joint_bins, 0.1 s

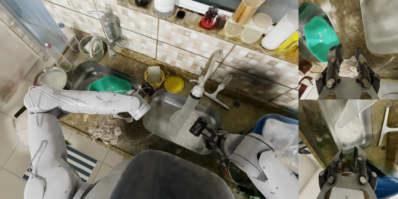R joints -6 -30 25 -125 -6 -12 83, 363 -146 169, 24 31 -92, 95 -27 16, 34. L joints 6 -40 -3 -117 28 47 -88, 388 210 58, 25 17 -95, -32 -91 -25, 37. Camera 175 41 872, 32 14 -94, 41 -91 0

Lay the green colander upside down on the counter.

128 128 128 128 128 128 128 71 124 131 130 134 115 112 128 72
